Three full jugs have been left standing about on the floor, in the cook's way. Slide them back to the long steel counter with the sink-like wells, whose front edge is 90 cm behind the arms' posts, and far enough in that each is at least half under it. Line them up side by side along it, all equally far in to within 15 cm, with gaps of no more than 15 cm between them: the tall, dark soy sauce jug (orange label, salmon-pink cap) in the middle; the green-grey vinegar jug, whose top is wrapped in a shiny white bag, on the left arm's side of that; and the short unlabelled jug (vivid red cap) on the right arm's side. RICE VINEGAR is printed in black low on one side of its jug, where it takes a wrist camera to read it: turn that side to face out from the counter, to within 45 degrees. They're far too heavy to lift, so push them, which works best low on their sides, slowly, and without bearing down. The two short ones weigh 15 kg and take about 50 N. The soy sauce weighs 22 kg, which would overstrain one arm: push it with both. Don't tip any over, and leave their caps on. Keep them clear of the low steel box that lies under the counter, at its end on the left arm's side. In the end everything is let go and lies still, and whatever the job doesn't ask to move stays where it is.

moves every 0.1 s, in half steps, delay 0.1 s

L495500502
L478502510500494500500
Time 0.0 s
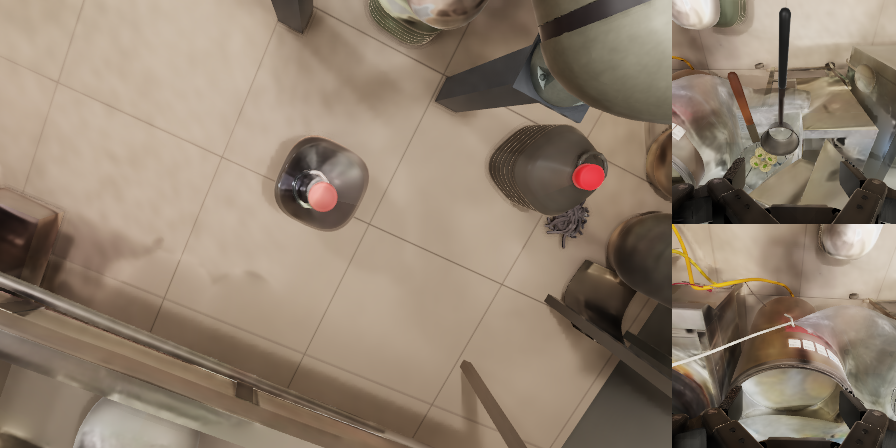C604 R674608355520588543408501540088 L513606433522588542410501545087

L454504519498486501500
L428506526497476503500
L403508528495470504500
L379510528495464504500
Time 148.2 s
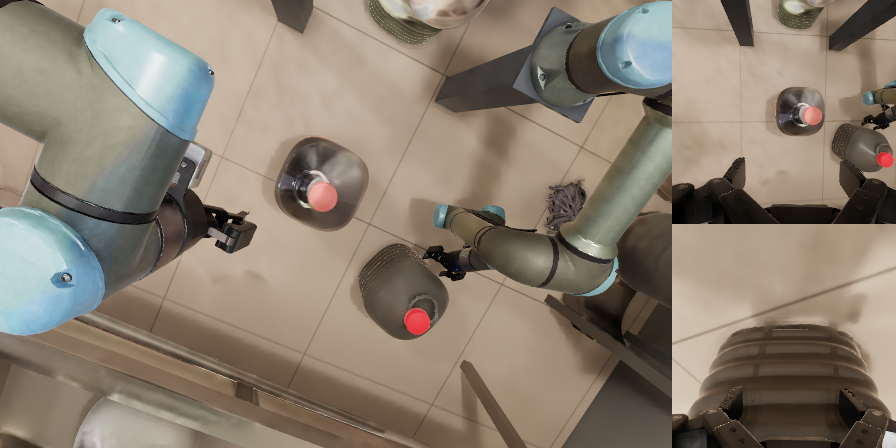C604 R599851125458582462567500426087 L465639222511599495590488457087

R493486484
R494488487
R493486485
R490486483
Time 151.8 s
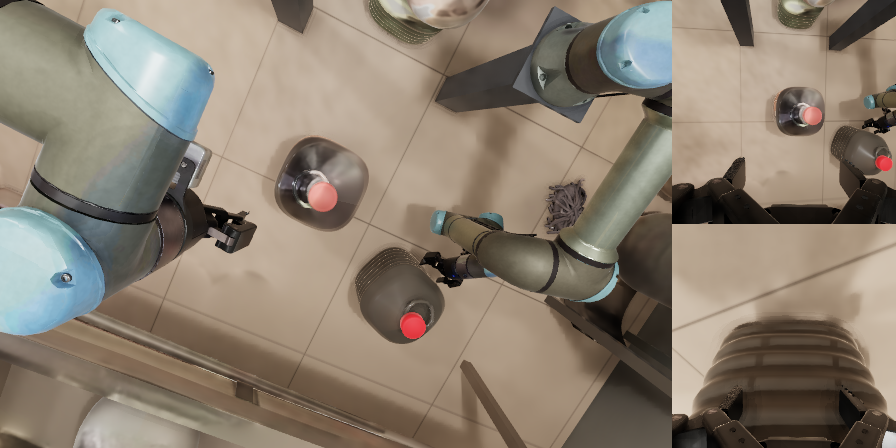C604 R596847120458583463566500425087 L465639222511599495590488457087

R500500500
R507502501
R504502500
R504502500
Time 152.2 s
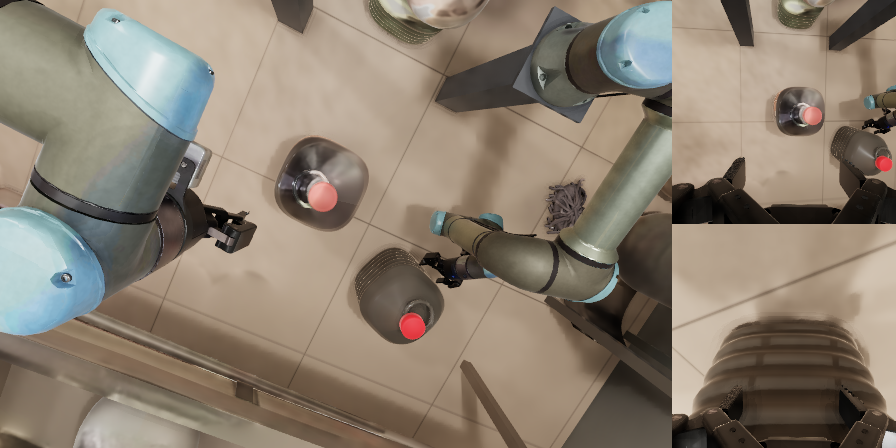C604 R596848120458583463566500425087 L465639222511599495590488457087

hold
R505512502498504501500
R511522504496506502500
R515532504496508502500
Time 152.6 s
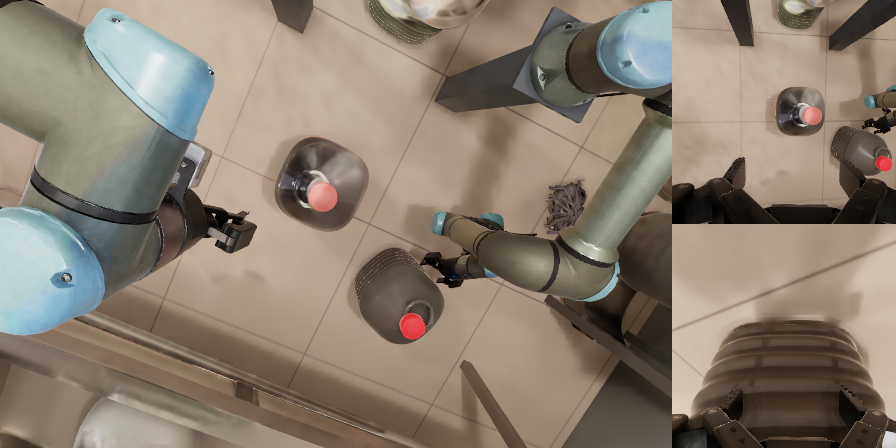C604 R597849120457582463565500424087 L465639222511599495590488457087

R513528505498506501500
R509530500
R506532499
R505536498
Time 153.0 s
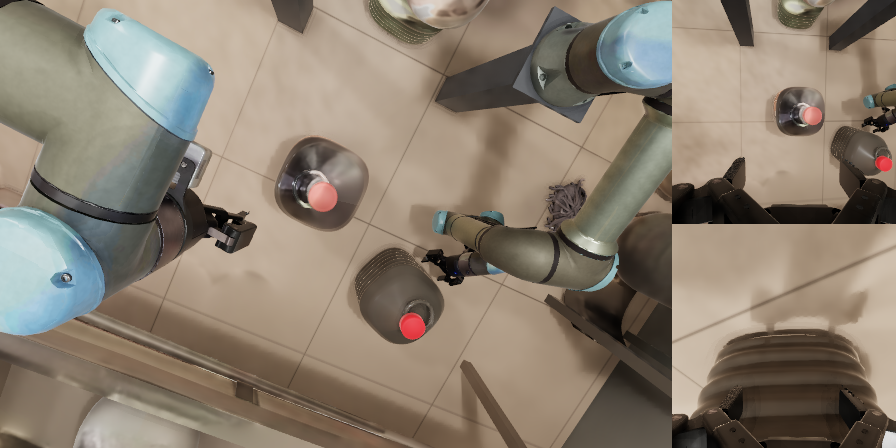C604 R599855120455581463563499422087 L465639222511599495590488457087

R504526498
R495514494
R486504489
R482494484
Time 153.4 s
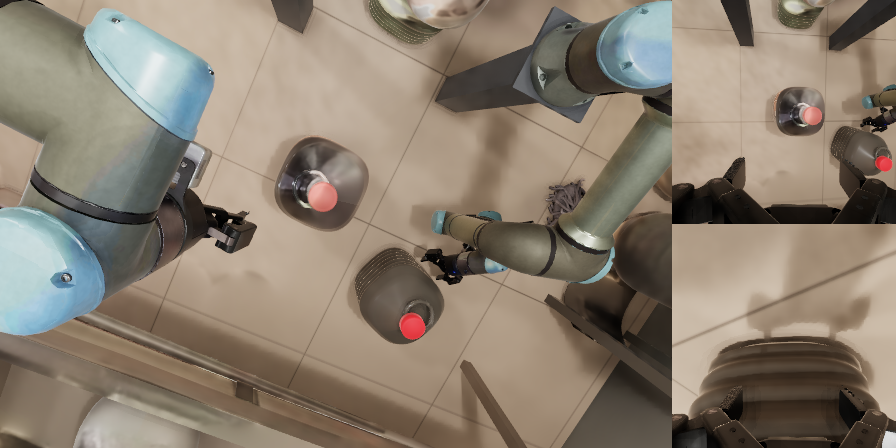C604 R598858119455581463563499422087 L465639222511599495590488457087

R485488481
R490484483
R493486484
R492488488
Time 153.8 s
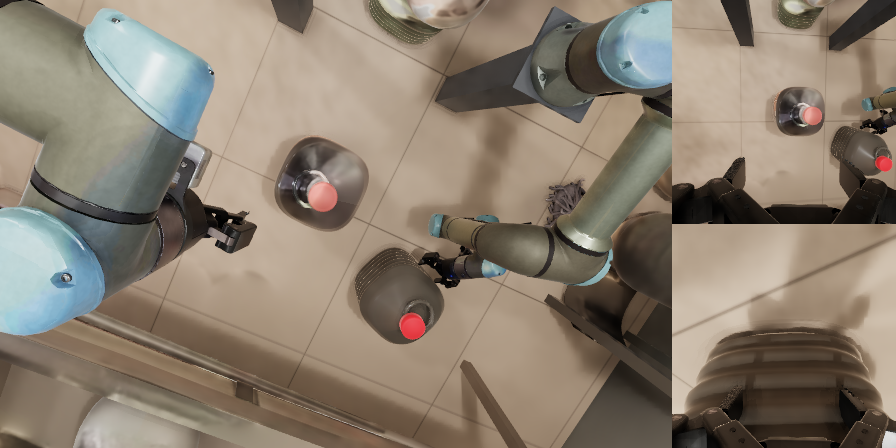C604 R597857117455582463563499422087 L465639222511599495590488457087

R491486484
R488486483
R487484482
R485484481
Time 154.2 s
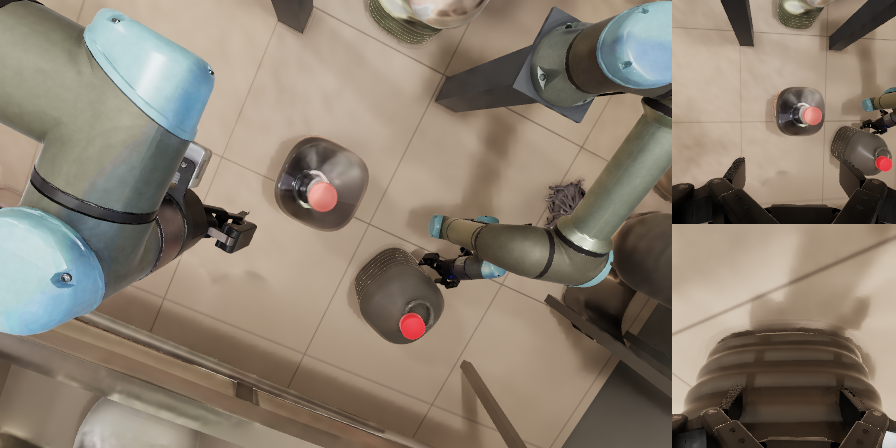C604 R597857117456582464563500423088 L465639222511599495590488457087

R482482480
R480480474
R479480479
R479478477
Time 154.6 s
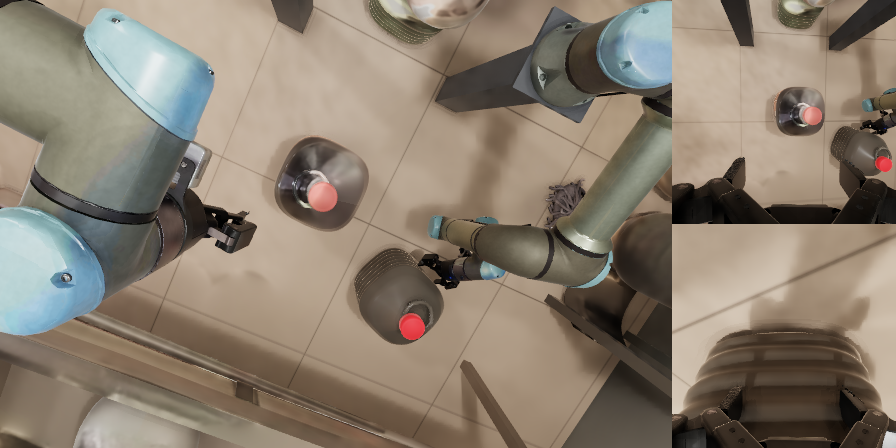C604 R596857117456583464563500423087 L465639222511599495590488457087

R475474469
R474478472
R472474467
R468476468
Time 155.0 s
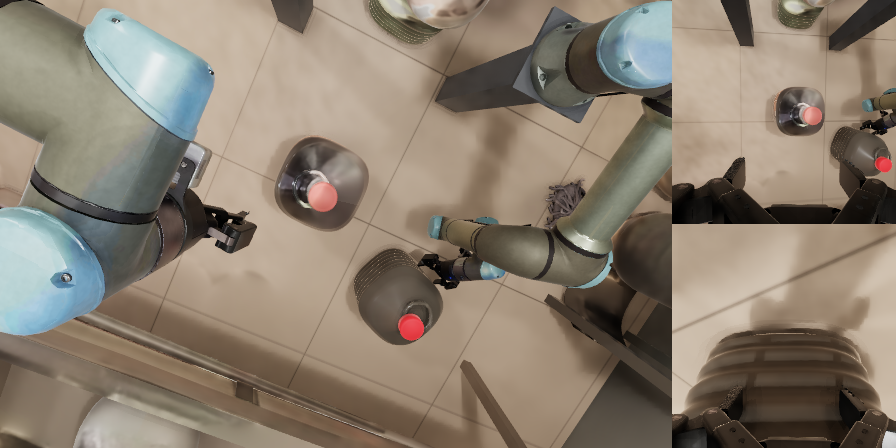C604 R596856116456583465563500423088 L465639222511599495590488457087

R470474467
R468478468
R500500500500500500500
R500500500
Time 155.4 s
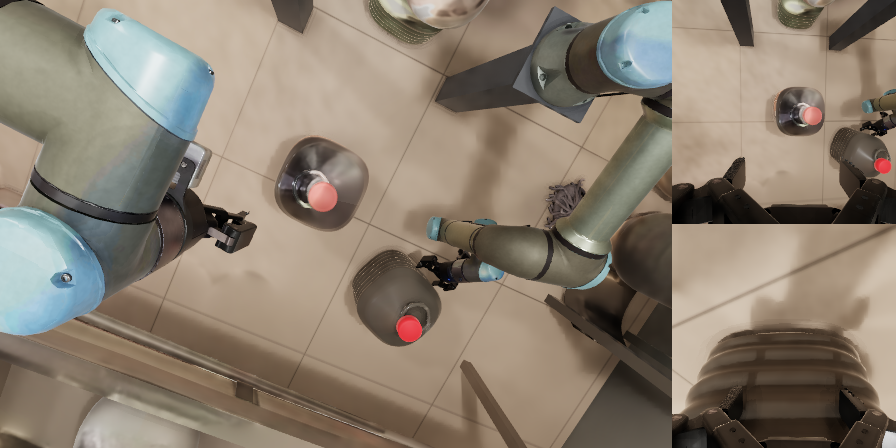C604 R594856115456583464563500423087 L465639222511599495590488457087

R510506507
R508504503
R506504504
R495492494498500501500
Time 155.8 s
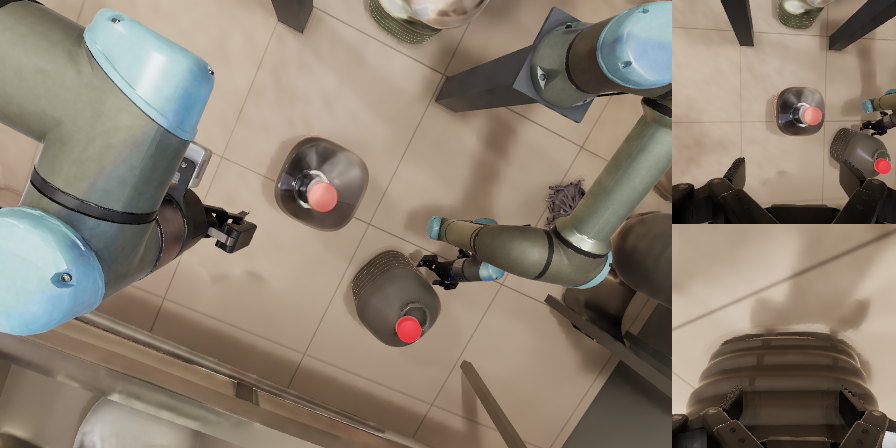C604 R596856116456583465564500423087 L465639222511599495590488457087

R487484486496498502500
R484482485
R487484486
R492488488
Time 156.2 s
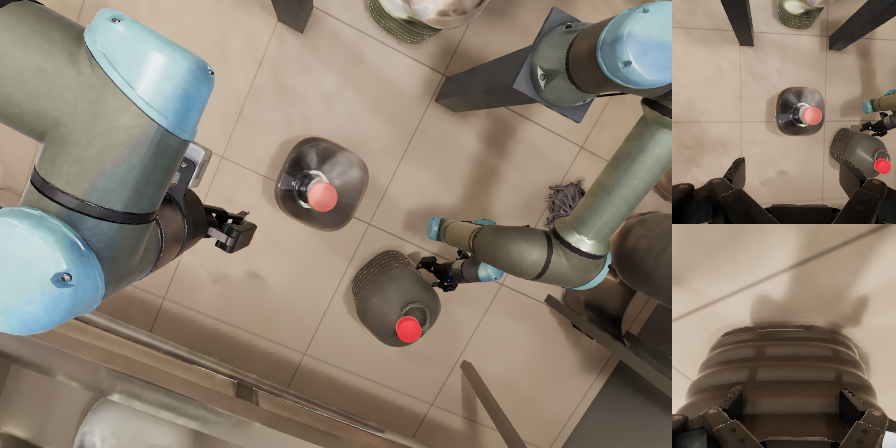C604 R594854114456582463564500423087 L465639222511599495590488457087

R492486486
R489484485
R485484482
R483484481
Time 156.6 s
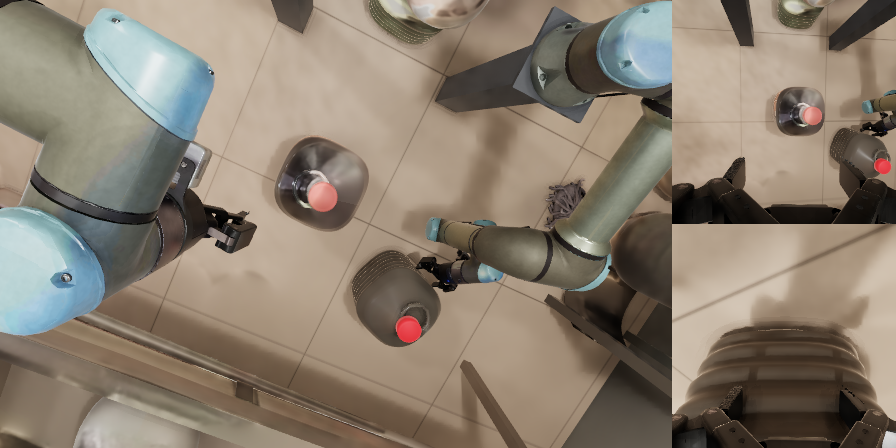C604 R594854114457583464565500424088 L465639222511599495590488457087

R479482479
R481480478
R475476469
R476478471
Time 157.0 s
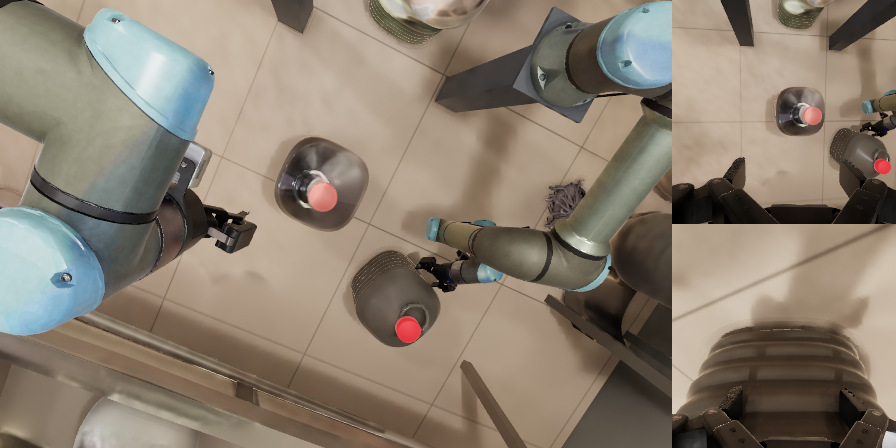C604 R594855115457583464565501424087 L465639222511599495590488457087

R474472466
R473478468
R500500500500500500500
R500500500
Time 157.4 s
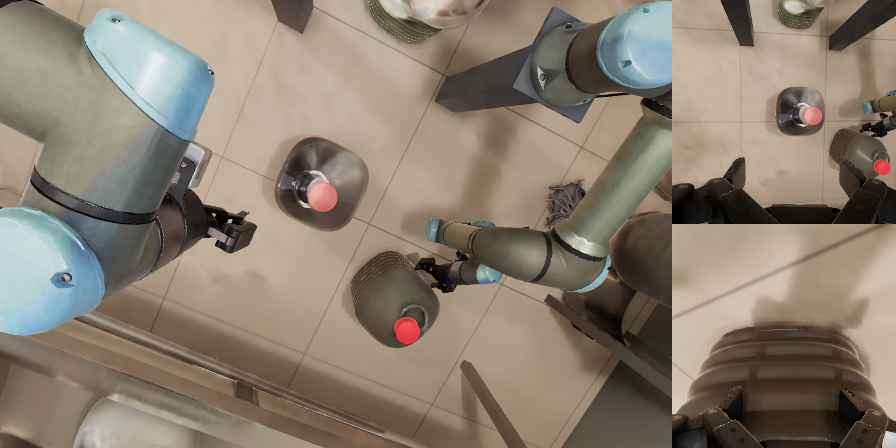C604 R593854114457583464565501424087 L465639222511599495590488457087

R509504505
R505504502
R504502500
R493492494496500502500
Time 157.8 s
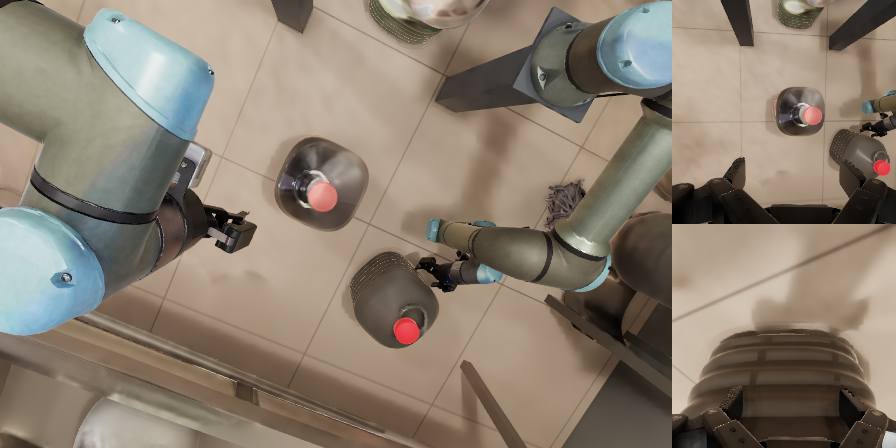C604 R594854114457583465565501424087 L465639222511599495590488457087

R488484488495500502500
R485484487495500502500
R489488490
R491486489
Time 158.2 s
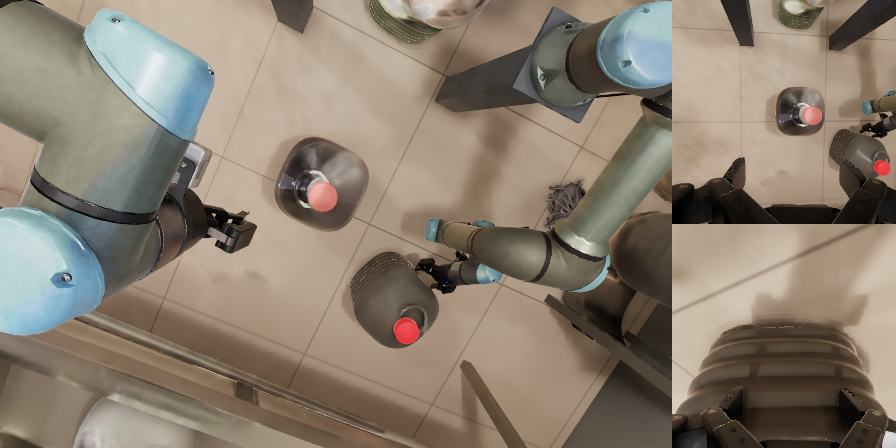C604 R592853113456582463565500424087 L465639222511599495590488457087

R489484485
R486484484
R485484481
R482482480
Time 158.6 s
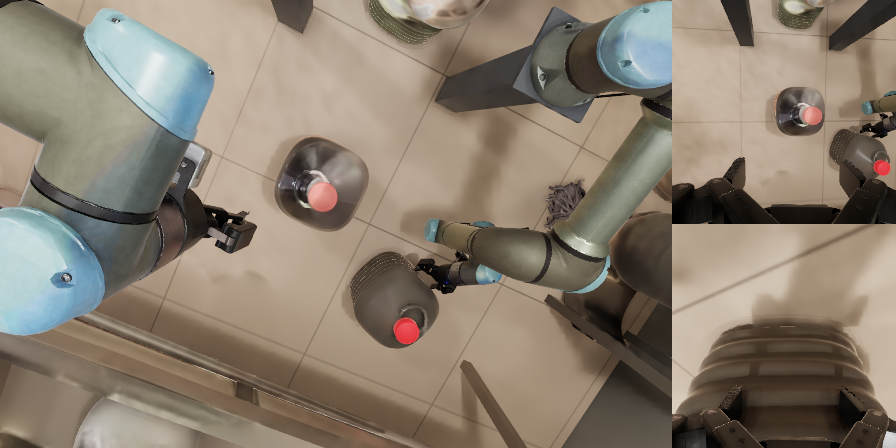C604 R592853113457582463565500424088 L465639222511599495590488457087

R481478478
R481476478
R479474477
R478474475
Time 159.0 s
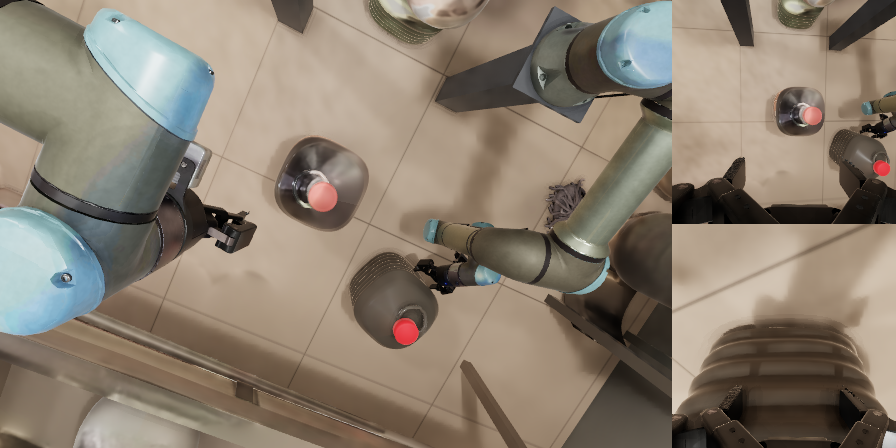C604 R591853113457583464565500424088 L465639222511599495590488457087

R477474473
R477474473
R477474473
R473468464495500502500
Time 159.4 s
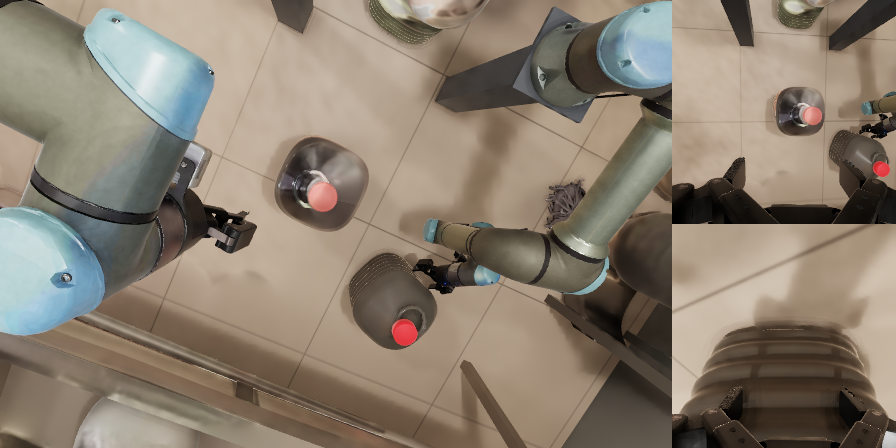C604 R591852113457583464565501424087 L465639222511599495590488457087

R473472468
R500500500500500500500
R500500500
R506500504
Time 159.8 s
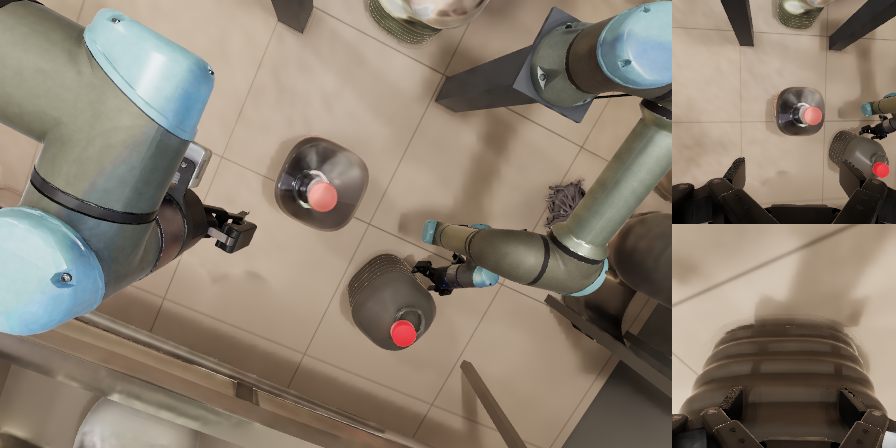C604 R590852112457583464565501424087 L465639222511599495590488457087

hold
hold
R493488490496498502500
R485480482493498503500
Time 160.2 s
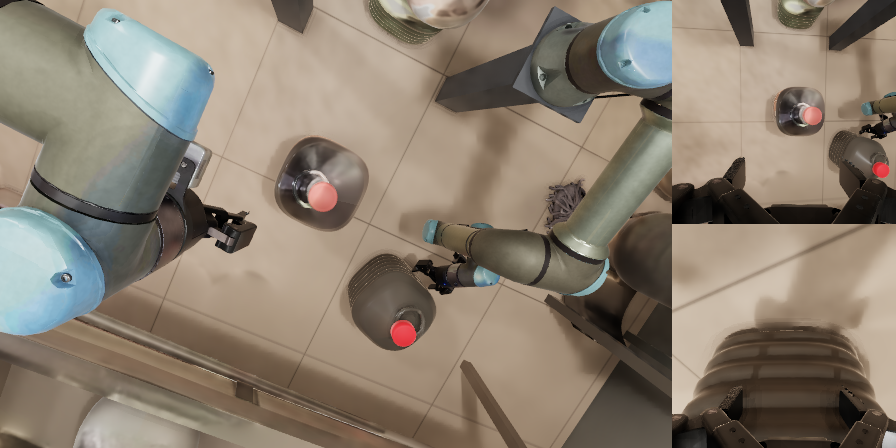C604 R590852112457583464565501424087 L465639222511599495590488457087

R484480483495498502500
R488486488
R488484488
R486482484
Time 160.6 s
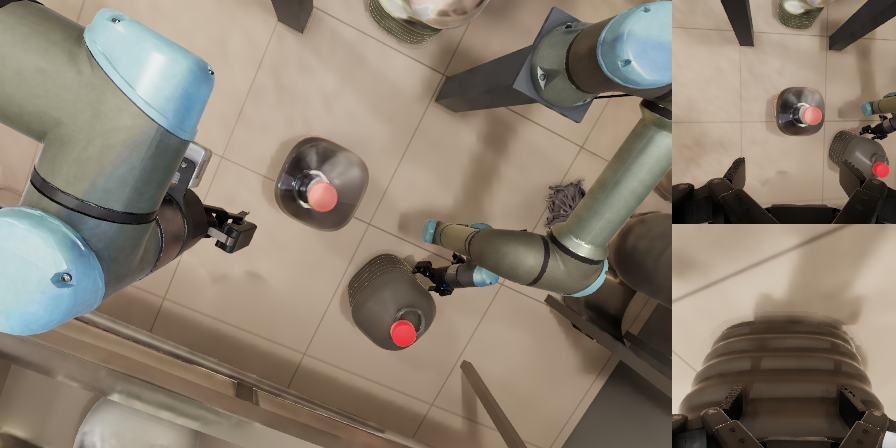C604 R590851112457582462566500425088 L465639222511599495590488457087

R484480483
R481476478
R479478479
R475472469
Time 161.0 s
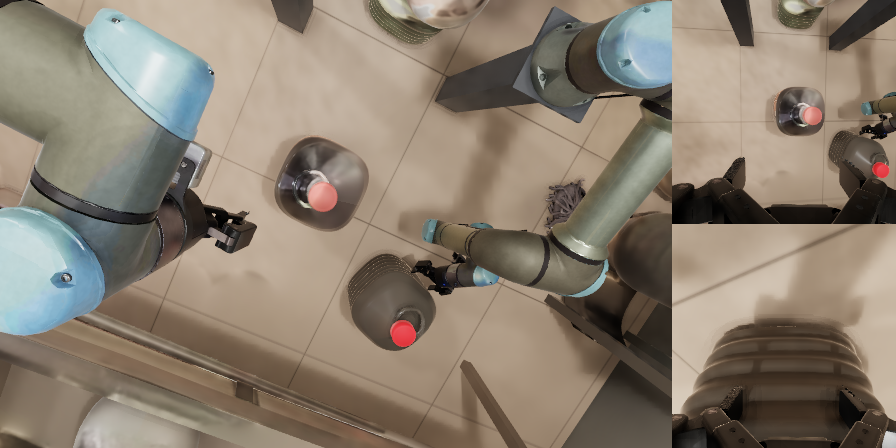C604 R590851112457582463566500425087 L465639222511599495590488457087

R475476474
R476474471
R472478473
R475476474
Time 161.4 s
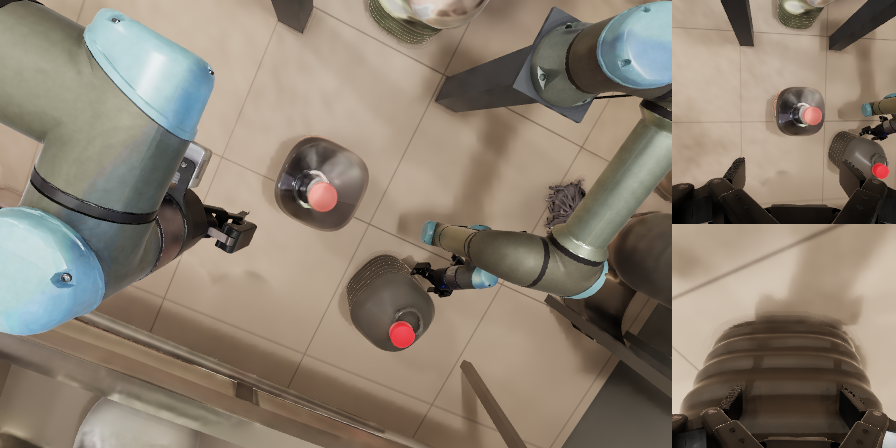C604 R589850111458583463566500425088 L465639222511599495590488457087

R472478473
R500500500500500500500
R500500500
R508502507
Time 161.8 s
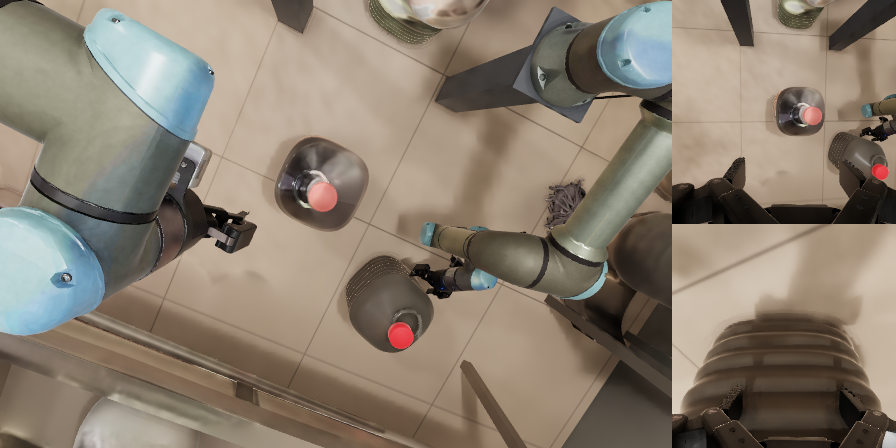C604 R588849110458583463566500425087 L465639222511599495590488457087

R506502504
hold
R494490496498500501500
R484482490496500502500
R483480488
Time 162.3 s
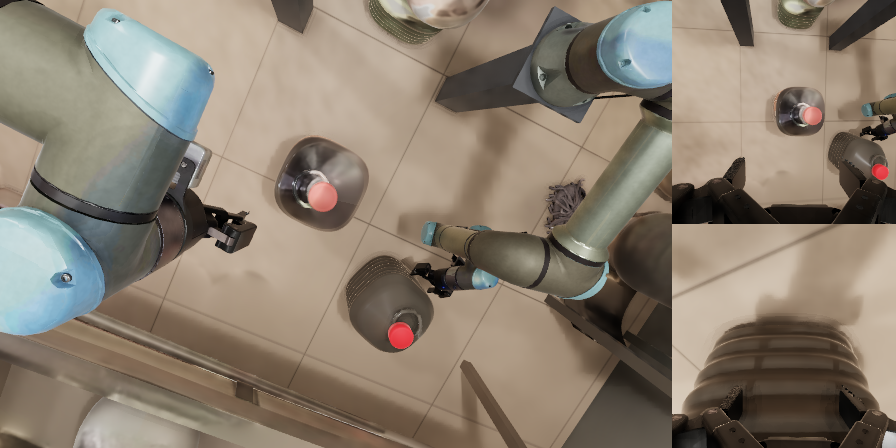C604 R588849110457582463566500425087 L465639222511599495590488457087

R489486490
R489486490
R485484487
R484482485
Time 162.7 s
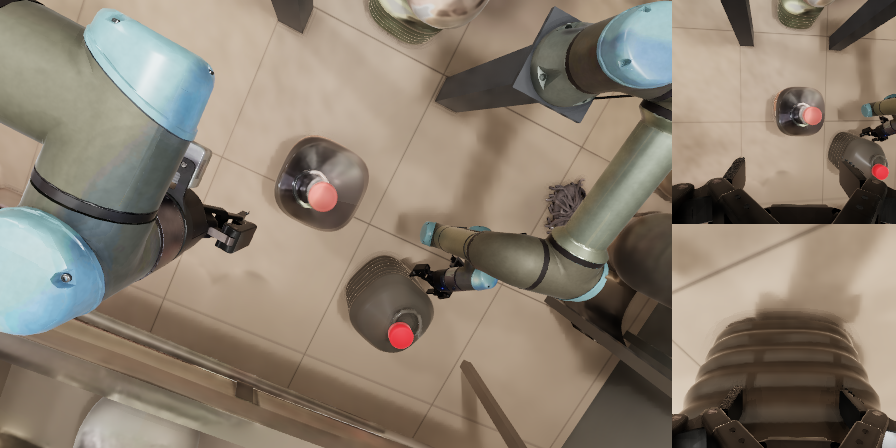C604 R587848110458583462567500426088 L465639222511599495590488457087

R482480484
R481480482
R480478480
R477478478
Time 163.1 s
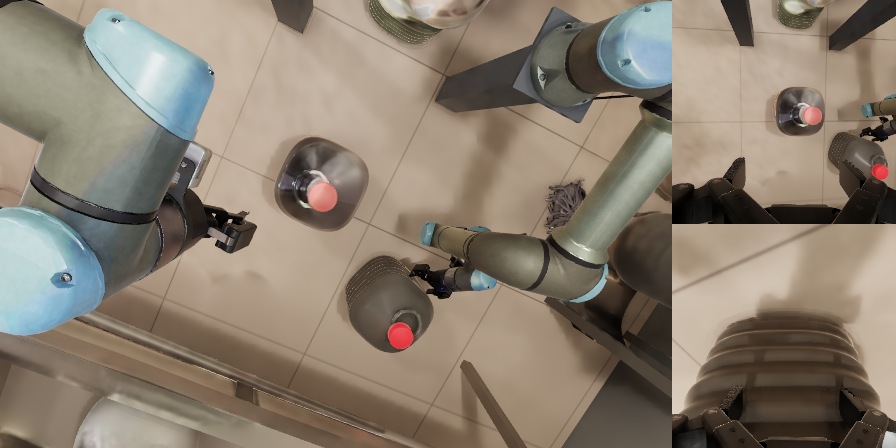C604 R587848111458583463567501426087 L465639222511599495590488457087

R473472470
R475478474
R472472467495502502500
R472476471
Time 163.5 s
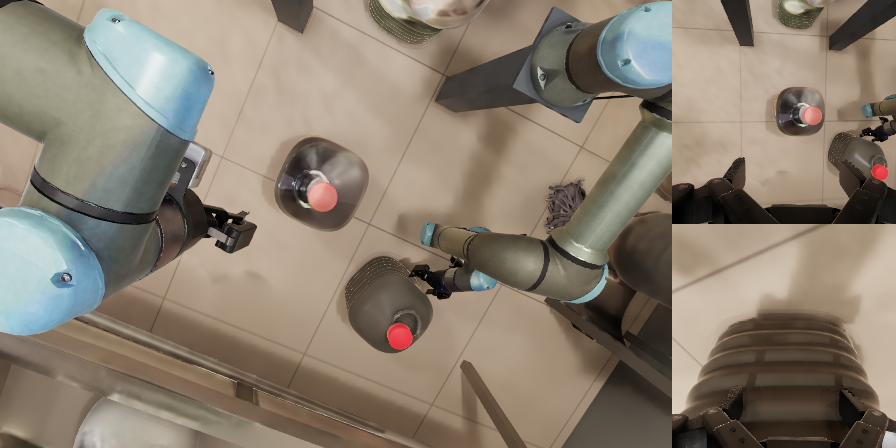C604 R587847110458583463567501426087 L465639222511599495590488457087

R500500500500500500500
R500500500
R507506506
R505506502
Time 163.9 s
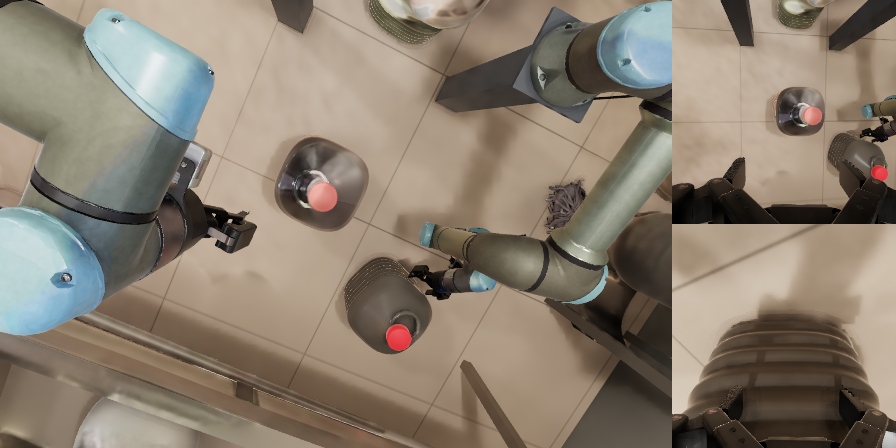C604 R586847110458583463567501426087 L465639222511599495590488457087

R505504502
R495492494496504502500
R488486488495506502500
R487484486495504502500
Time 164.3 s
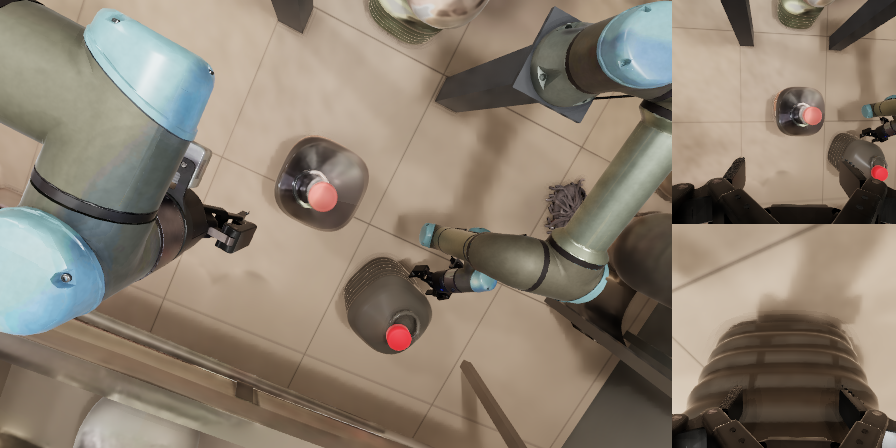C604 R586846109457582463566500424087 L465639222511599495590488457087

R491488489
R490484487
R489482485
R488480483
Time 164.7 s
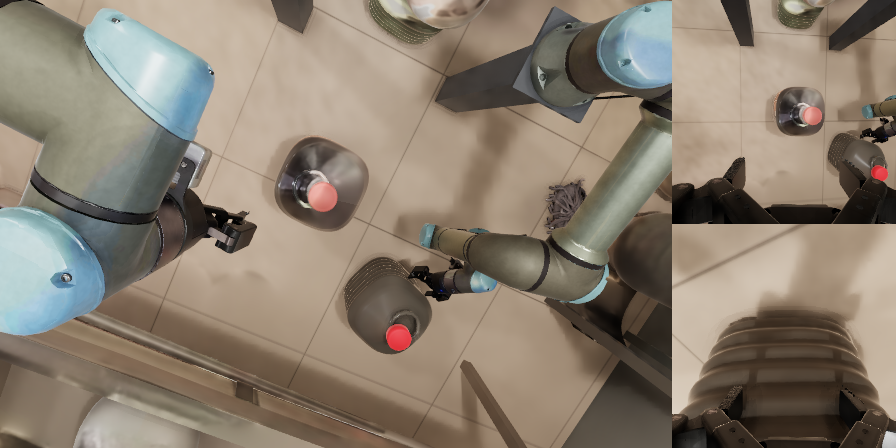C604 R586846109457582463566500425088 L465639222511599495590488457087

R485480482
R482480480
R481480478
R479478477
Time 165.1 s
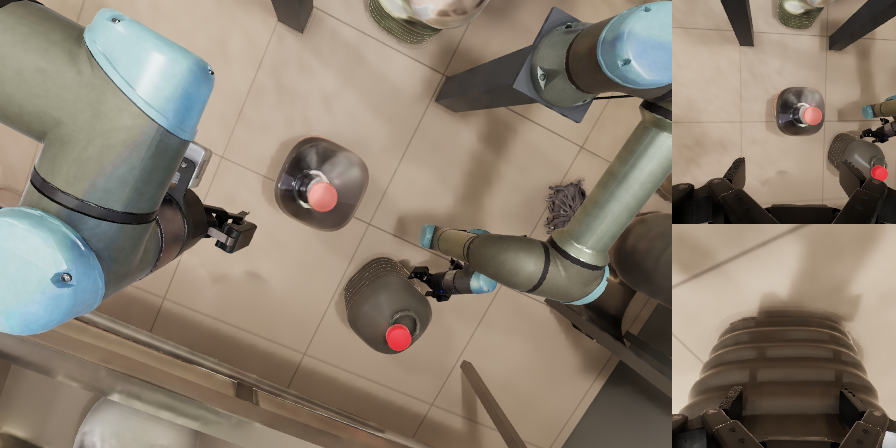C604 R586846109457583463566501425088 L465639222511599495590488457087

R479478479
R474474472
R474478477
R470472467495502502500
